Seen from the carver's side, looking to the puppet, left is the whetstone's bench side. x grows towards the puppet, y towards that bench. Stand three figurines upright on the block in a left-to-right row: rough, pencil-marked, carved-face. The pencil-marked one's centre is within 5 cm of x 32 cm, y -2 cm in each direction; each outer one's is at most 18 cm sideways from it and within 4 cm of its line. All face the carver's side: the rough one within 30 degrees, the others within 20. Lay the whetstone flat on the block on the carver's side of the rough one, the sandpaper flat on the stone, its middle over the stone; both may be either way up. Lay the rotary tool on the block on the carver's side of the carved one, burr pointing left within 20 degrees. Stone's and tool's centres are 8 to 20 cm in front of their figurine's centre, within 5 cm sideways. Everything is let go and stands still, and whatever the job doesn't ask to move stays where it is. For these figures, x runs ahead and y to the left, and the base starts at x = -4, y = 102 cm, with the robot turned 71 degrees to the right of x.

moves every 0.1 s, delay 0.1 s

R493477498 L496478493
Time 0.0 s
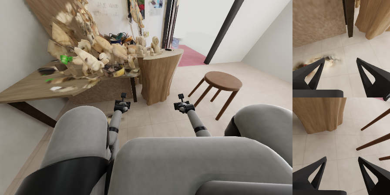C546 R584664382514570570597478502089e575608268 L443660384487566574598522498089e452608265

R487454497 L494456486
R484441498 L491443485
R484445496 L490447484
R483448494e493502501 L494450483
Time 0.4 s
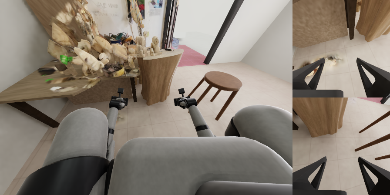C546 R579644382515569571597477502089e575608267 L440639380486564575597523499089e448608262

R483447494e490502505 L496450484
R483450496 L498454488499502499500
R485455496500498501500 L500461491499504498500
R487458497499497502500 L500464493498505498500
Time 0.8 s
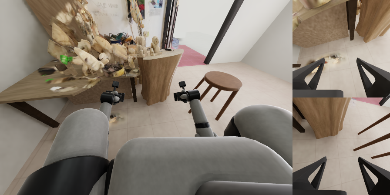C546 R573623378514570570597478503089e573607270 L438619373489567574598521496089e442605261

R487461497499496502500 L500464493498505498500
R487464497499496502500 L501463494499505498500
R488464496499496502500 L501463494499504498500
R487463496499496503500 L502463495499504498500
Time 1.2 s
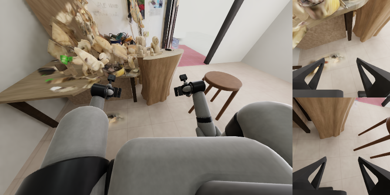C546 R567611376507573568598482509089e575604274 L437607371494568573598518491089e438601263

R493461496500497501500 L503463496499505498500
R494462495501496501500 L503461494498505498500
R497474496498499500500 L502471496499503499500
R496472495497499500500 L502471497499503498500e488462495
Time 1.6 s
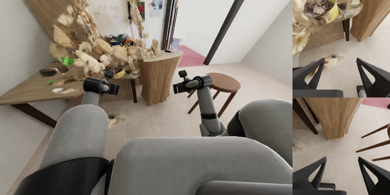C546 R567598371502572570598484513089e581595273 L439594366498568573598517488089e437591260

R494469494500496501500 L502468494498504497500e485459496
R494476494497499500500 L495474496
R492474495499497501500 L500473496499503499500
R494482496496500500500 L503484496498502499500
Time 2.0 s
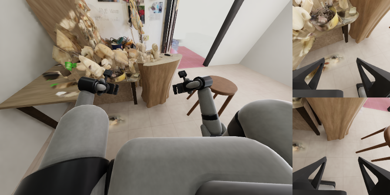C546 R562600371500572569598485515089e578596273 L437595366503569572597514482089e430589260

R493476496498498501500 L502476495498503499500
R494482495497499500500 L501483496498502499500e491464492
R494475494497499500500 L501475496498503498500e488460494
R492469494500496502500 L498468493497503499500
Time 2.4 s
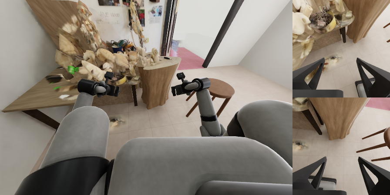C545 R560602372499574567598486517089e578596274 L438597369507570571597512478089e427587261

R494474495497499501500 L499475495
R493473495498497501500 L501474496498502499500
R495482495496500500500 L503482496498502498500
R493476494496499500500 L503476495498503498500e488459492
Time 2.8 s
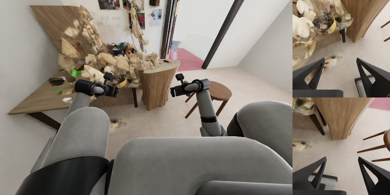C545 R559602370494575566597489521089e581596273 L439597365508571570597512477089e427584257

R492470493499496501500 L502468493498504498500e485454493
R494475495497499500500 L496474496
R494473495499498501500 L499472497499502499500
R495482495496500500500 L503486494497502498500
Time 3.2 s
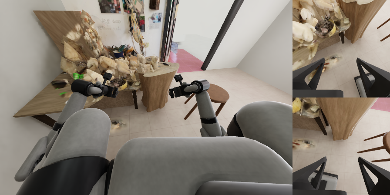C546 R556605366492576565597490523089e580598270 L439599363513571569596510472089e422583254

R493476495498498501500 L501477494497503498500
R494481496497499500500 L500483495498502498500e492461492
R494475495497499500500 L499475496499502499500e490457494
R491469493499496502500 L498468493497503499500
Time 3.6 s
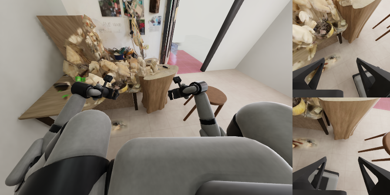C546 R554608363490577563596492525089e579598268 L439601360517572568595507469089e420580250

R494476495497499501500 L500476495498502499500
R494473495497499500500 L501474495498503499500
R493470493499497501500 L502469493497504498500
R493475494497499500500 L499476496498502499500
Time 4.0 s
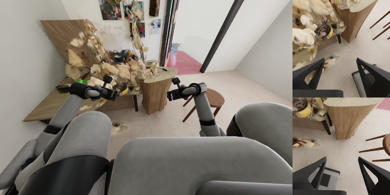C546 R549609364485577562595495530089e579600270 L438603360520573565594505466089e417579250

R493474494498498501500 L500474496498502499500
R495482495496500500500 L501483495498502498500e495463494
R494475495496499500500 L500475495498503498500e493460494
R491469493499496502500 L500468493497503498500
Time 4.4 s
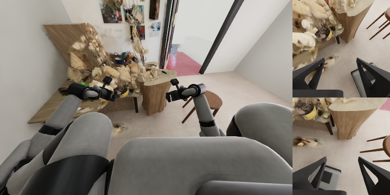C546 R548612362484578560595496530089e578601268 L439605360524573564592503462089e415577250

R493475494497499500500 L500475495
R494474495498498500500 L501474495498503499500
R496482495496499499500 L502484494498502499500
R496483496497500500500 L500491497
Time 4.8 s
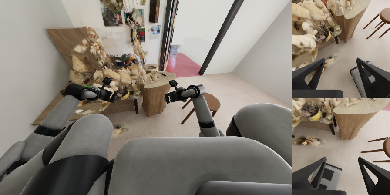C545 R545608360481579558594499533089e578597267 L439601358527574562591501458089e414572248

R497486497 L499497498
R497487497499499500500 L499500497
R497490497 L499498499e496484499
R497492497 Le496482499
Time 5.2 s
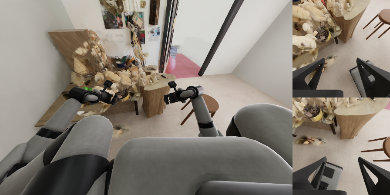C545 R544614360481580557594499533089e577600267 L439609359527573562591502459089e414575248

R497491497499499500500 L500501498
R497492497
R497491498
R498495498498499500500
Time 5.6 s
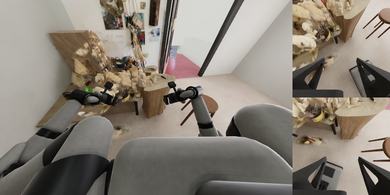C546 R543618359479580556594500535089e578604267 L439616358527574562591501459089e414578246

R498497498
hold
L500502500
L500503500
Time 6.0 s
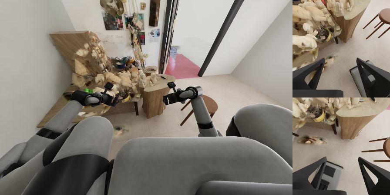C546 R542616360479580556594500535089e577602268 L438616359527574561591501459089e413575248

hold
hold
hold
hold
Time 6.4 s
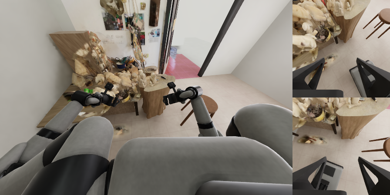C546 R542617360479581555594500535089e577602269 L438616359527574561591501459089e413575248

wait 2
B505498500
B509497501
B514495502
B517494503
B518493503
B518493503
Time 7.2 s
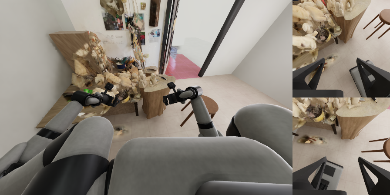C546 R543624360479581555593500536089e579610268 L439624358527574562591501459089e415583247

B517493503
B517493503
B517493503
B517493503
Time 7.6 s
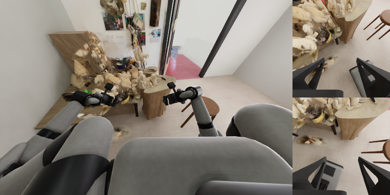C546 R542616358478581555593500536089e578602267 L439616357527574562592501460089e414575245

B518492503
B518492503
B518493504
B518493504
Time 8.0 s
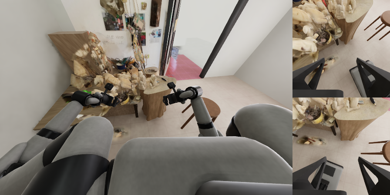C546 R543619362479581555593500536089e578605271 L439619360527574562591501459089e414578249

B518493503
B517493503
B517493503
B517493503
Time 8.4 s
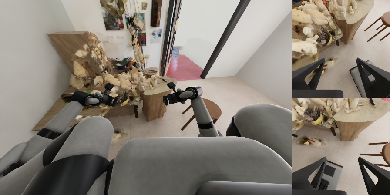C545 R542615360478581555593500536089e578601269 L439615358527574562592501460089e414574246

B518493503
B518493504
B518492503
B518492503
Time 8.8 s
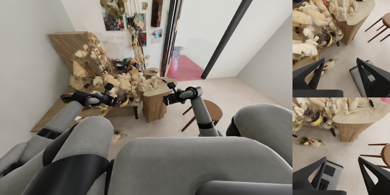C546 R539617357479581555593500536089e575602265 L435616356527574561591501459089e410575244

B517492503
B517493503
B517493503
B518493503
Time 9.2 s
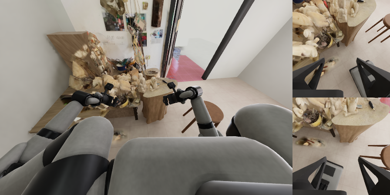C546 R542618360479581555593500536089e578603268 L438617358527574562591501459089e414576247

B518493504
B518493504
B518493503
B517493503
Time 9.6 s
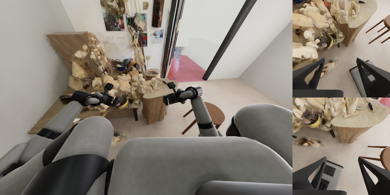C545 R541612362479581555593500536089e576598271 L437612361527574562591501459089e412571250

B517493503
B517493503
B518493503
B518493503
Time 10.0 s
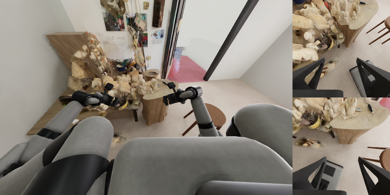C545 R544615361479581555593500536089e579600270 L440615360527574561591501459089e415574249

B518493503
B518492503
B517492503
B517492504
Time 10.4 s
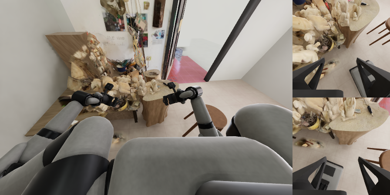C546 R545616360479581555593500536089e581601269 L441615359527574562591501459089e417574248

B517493503
B518493503
B518493503
B518493504
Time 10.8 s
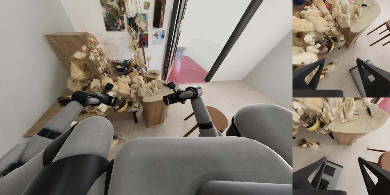C546 R541618358478581555593500537089e578604267 L438618356526574562592501461089e415577244

B518493503
B517493503
B517493503
B517493504
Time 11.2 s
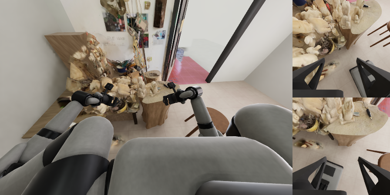C546 R544620358478581555593500537089e581606267 L440620356526574562592501460089e417579244

B517493503
B518493503
B518492503
B518492503
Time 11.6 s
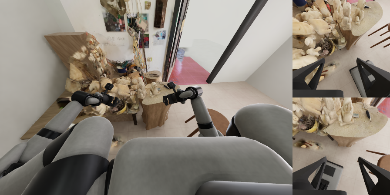C545 R543618361479581555593500536089e578604269 L439618360527574561591501459089e414577248

B518492503
B518493503
B517493503
B517493504
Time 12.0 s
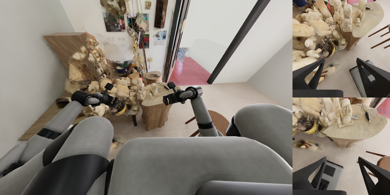C547 R543614356478581555593500537089e579600265 L439614354526574562592501460089e415573242

B517493504
B517493503
B518493503
B518493503
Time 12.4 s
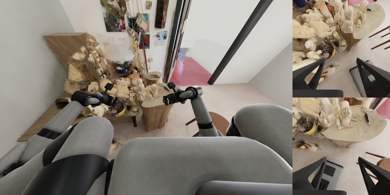C545 R545617359479581555594500535089e579603268 L441617359527574561591501459089e415576247

B518493503
B518493503
B517493503
B517493503
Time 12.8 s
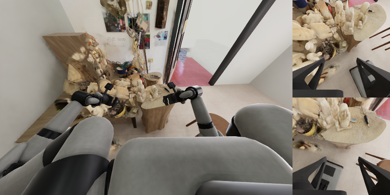C546 R543620358479581555594500535089e578605266 L439619357527574561591501459089e414578246

B517492503
B517492504
B518492503
B518493503
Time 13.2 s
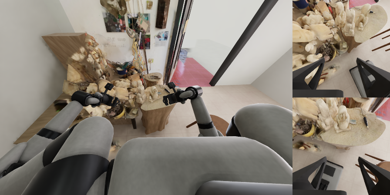C545 R541617363479581555594500534089e576602272 L438616364528574561591501458089e411575253

B518493503
B518493503
B517493504
B517493504
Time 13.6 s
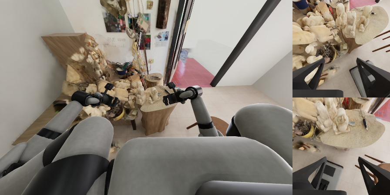C546 R544618360479581555593500536089e579604269 L440618359527574562591501459089e415577248

B517493503
B517493503
B518493503
B518493503
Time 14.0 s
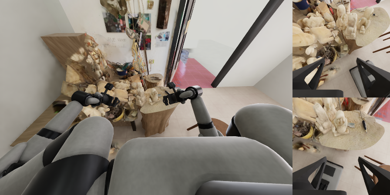C546 R544618360479581555594500535089e579603268 L440618360527574561591501459089e414576248

B518492503
B518492503
B517492503
B517493503
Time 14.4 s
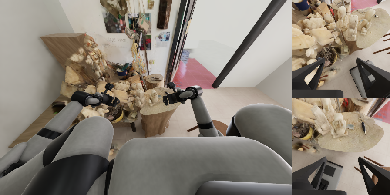C545 R544616360479581555593500536089e579601269 L440615359527574562591501459089e415574248

B517493504
B517493503
B518493504
B518493503
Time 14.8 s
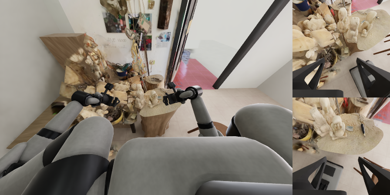C546 R542619362479581555593500536089e577605271 L438619361527574562591501459089e413578250

B518493503
B518493503
B517493503
B517492503
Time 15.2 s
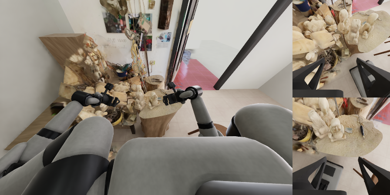C546 R543619361478581555593500536089e579605270 L439619359527574562591501460089e415578248

B517492503
B517492503
B518493503
B518493503
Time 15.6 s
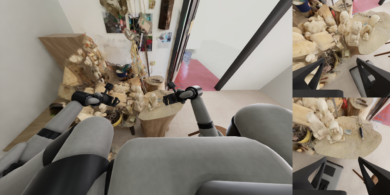C546 R546616361478581555593500536089e582602270 L442616360527574562591501460089e418575248

B518493504
B518493504
B517493503
B517493503
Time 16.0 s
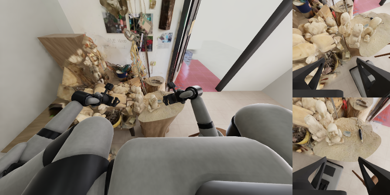C546 R544618358478581555593500536089e580604267 L440618356526574562592501460089e416577245

B517493503
B517493503
B518492503
B518492503
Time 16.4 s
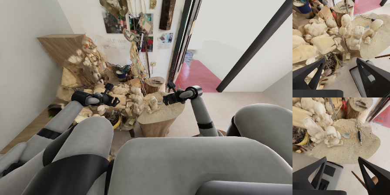C545 R546617360479581555593500536089e581603269 L442617359527574562591501459089e417576248

B518492503
B517493503
B517493504
B517493504
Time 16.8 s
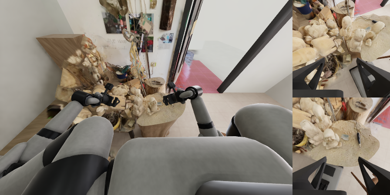C545 R541617360479581555594500534089e575602268 L437616361528574561591501458089e411575250

B517493503
B518493503
B518493503
B518493503
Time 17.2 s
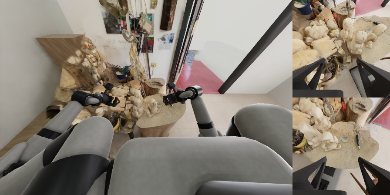C546 R543618361479581555593500536089e579603269 L439618359527574562591501459089e415576248

B517492503
B517492503
B517492503
B517493503
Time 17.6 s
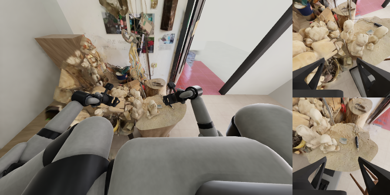C546 R544619360479581555593500536089e579605269 L440619359527574561591501459089e415578248

B518493503
B518493503
B518493503
B518493504
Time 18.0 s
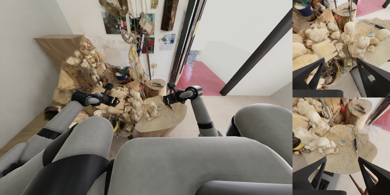C545 R543616360478581555593500536089e579602269 L439616358527574562592501460089e415575247

B517493504
B517493503
B517493503
B517492503
